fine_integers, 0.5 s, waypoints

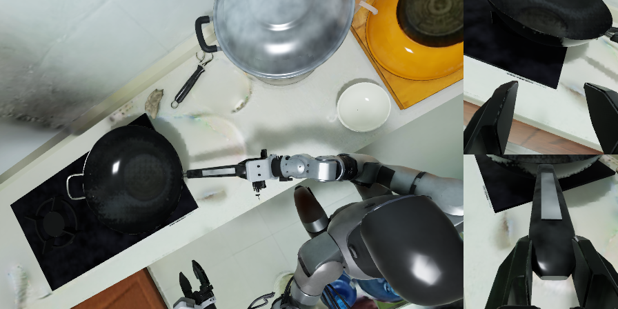R 240 242 164, 28 86 -42, 95 -32 -3, 24. L 46 487 196, 87 25 -42, 35 -92 19, 54. Camera 246 126 845, 6 18 -98, -41 -89 -19
23975,24165,16391,-18094,-12701,-11241,2393,4605,48706,19629,-25323,-6326,-16744,5425

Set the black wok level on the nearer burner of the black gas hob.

24330,25486,17749,-17909,-12657,-11731,0,4613,48704,19627,-25307,-6290,-16757,5463
